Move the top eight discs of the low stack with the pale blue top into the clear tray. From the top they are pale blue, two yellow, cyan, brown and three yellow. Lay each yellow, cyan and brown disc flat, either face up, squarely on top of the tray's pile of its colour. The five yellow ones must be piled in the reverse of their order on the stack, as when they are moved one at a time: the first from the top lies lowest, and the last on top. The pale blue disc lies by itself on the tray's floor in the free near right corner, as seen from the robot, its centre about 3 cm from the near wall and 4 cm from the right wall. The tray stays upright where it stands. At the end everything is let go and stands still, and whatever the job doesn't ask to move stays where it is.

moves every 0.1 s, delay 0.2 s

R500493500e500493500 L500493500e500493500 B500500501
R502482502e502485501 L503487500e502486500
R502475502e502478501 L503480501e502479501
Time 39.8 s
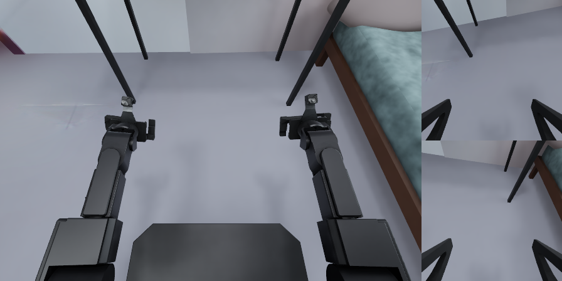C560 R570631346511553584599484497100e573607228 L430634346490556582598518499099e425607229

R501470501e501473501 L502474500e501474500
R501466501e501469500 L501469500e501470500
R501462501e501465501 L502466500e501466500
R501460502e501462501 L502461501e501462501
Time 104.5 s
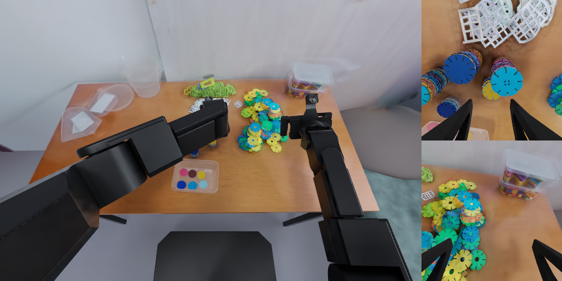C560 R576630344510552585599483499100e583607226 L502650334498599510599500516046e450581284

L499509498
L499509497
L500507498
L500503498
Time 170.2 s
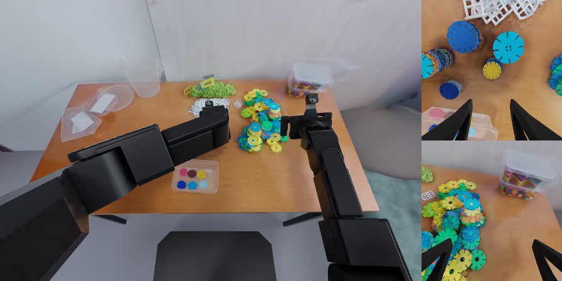C560 R576630344510552585599483499100e583607226 L503647327499599511599500515046e447582283

L497514510
L499511507
L497509504
L496509501
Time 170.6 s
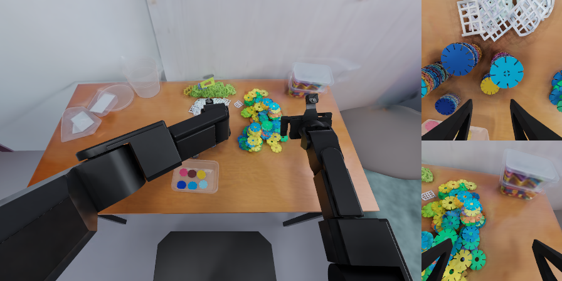C560 R576630344510552585599483499100e583607226 L503651332498599512599500516046e450582283

L497509500
L498509499
L498509499
L498509499
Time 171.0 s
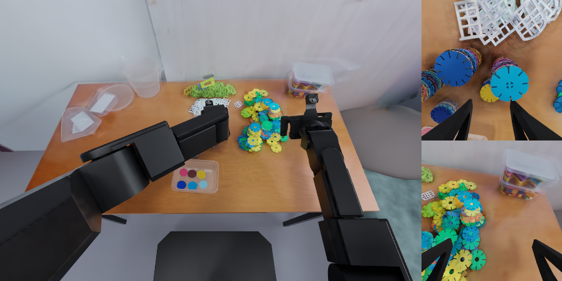C560 R576630344510552585599483499100e583607226 L503653332497599512599501516046e451583283

L497507499
L498504499
L498501500
hold
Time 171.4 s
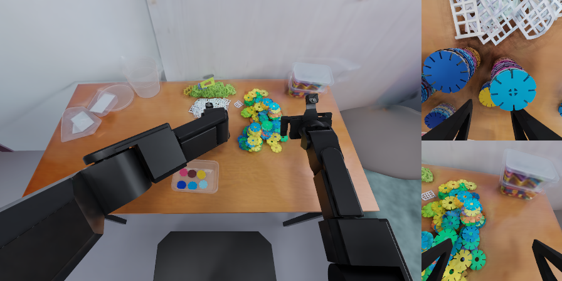C560 R576630344510552585599483499100e583607226 L502656332497599512599501516046e452584282

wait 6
L499502500
L500504500
L500504499
L501503499
L502502499
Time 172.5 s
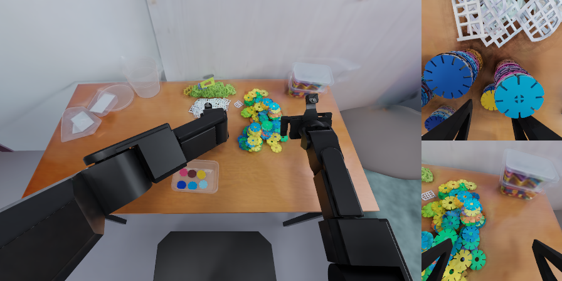C560 R576630344510552585599483499100e583607226 L502657332497599511599501517046e452584282

hold
hold
hold
hold
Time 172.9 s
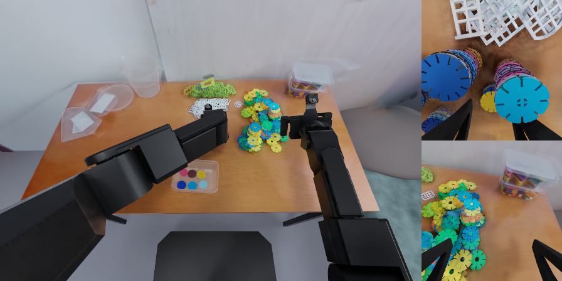C560 R576630344510552585599483499100e583607226 L502658332497599511599501517046e453584282

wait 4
L500499500500500500495
L500498500500500500495
L500498501500500500495
L500499501500500499495
L500498501500500500495
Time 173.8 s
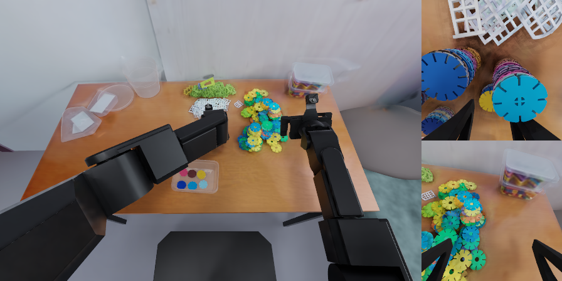C560 R576630344510552585599483499100e583607226 L502658332497599511599501517041e453584282

L499498500500500500495
L499499501501500500495
L499499501501500500495
L498499500500500500495
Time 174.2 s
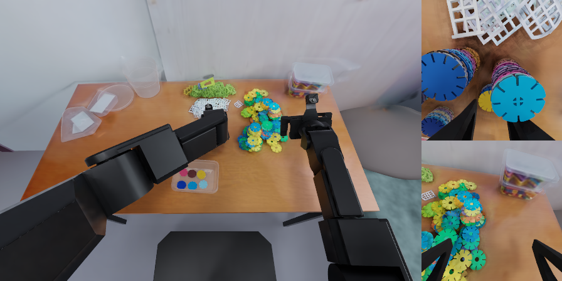C560 R576630344510552585599483499100e583607226 L502658332498599511599500517033e453584282

L498500499500500500495
L499500500500500500495
hold
hold
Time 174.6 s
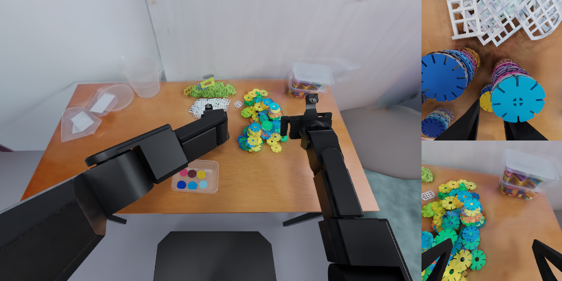C560 R576630344510552585599483499100e583607226 L502658332498599512599500517026e453584282

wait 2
L500496500
L499493500
L501491500
L500491502
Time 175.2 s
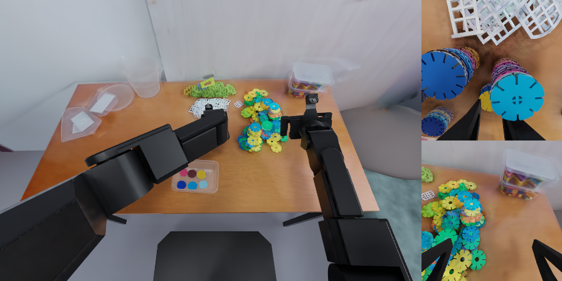C560 R576630344510552585599483499100e583607226 L503657331498599511599500517025e453584282

L497493504501500501522
L497495504501501501522
L497496504502501501513
L497497504
